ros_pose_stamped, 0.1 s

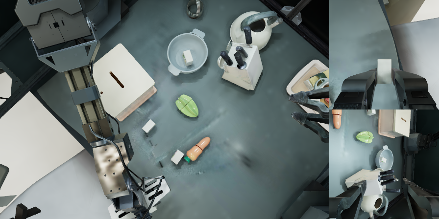R 99 -129 265, -15 75 -64, 2 65 76, 55. L -277 -80 52, -14 -43 -89, -96 27 1, 21. Camera -123 10 713, 9 9 -99, 70 -72 0
right_pose: {position: {x: 0.0987, y: -0.1293, z: 0.2653}, orientation: {x: 0.024, y: -0.905, z: -0.418, w: 0.070}}
right_gripper: {position: 0.0547}
left_pose: {position: {x: -0.2773, y: -0.0802, z: 0.0515}, orientation: {x: 0.588, y: -0.775, z: 0.134, w: 0.190}}
left_gripper: {position: 0.0206}

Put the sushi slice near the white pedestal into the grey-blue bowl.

right_pose: {position: {x: 0.0902, y: -0.1304, z: 0.2545}, orientation: {x: 0.030, y: -0.910, z: -0.405, w: 0.086}}
right_gripper: {position: 0.0556}
left_pose: {position: {x: -0.2470, y: -0.0674, z: 0.0665}, orientation: {x: 0.589, y: -0.778, z: 0.118, w: 0.183}}
left_gripper: {position: 0.0000}
